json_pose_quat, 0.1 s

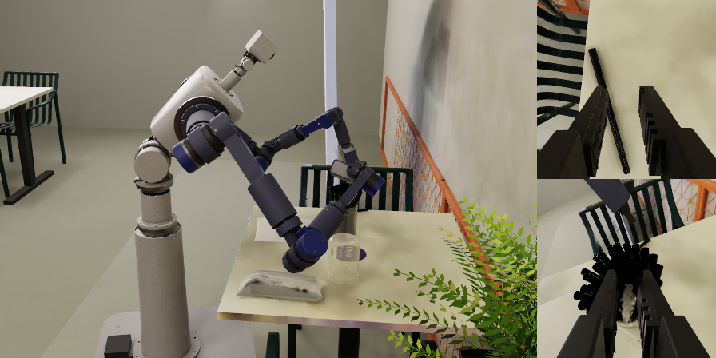R 628 -79 256, 25 87 -43, 87 -39 -30, 9. L 721 200 138, 31 -9 -95, -9 -99 7, 17. Base. Camera 126 -1829 912, 11 93 -34, 99 -12 0
{"right": {"position": [0.628, -0.079, 0.256], "rotation": [0.389, -0.750, -0.389, -0.367], "gripper": 0.009}, "left": {"position": [0.721, 0.200, 0.138], "rotation": [0.040, 0.986, -0.039, 0.160], "gripper": 0.017}, "base": [0.000, 0.000, 0.000]}

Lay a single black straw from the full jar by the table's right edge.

{"right": {"position": [0.634, -0.089, 0.287], "gripper": 0.008}, "left": {"position": [0.693, 0.181, 0.168], "rotation": [0.050, 0.971, -0.080, 0.218]}}
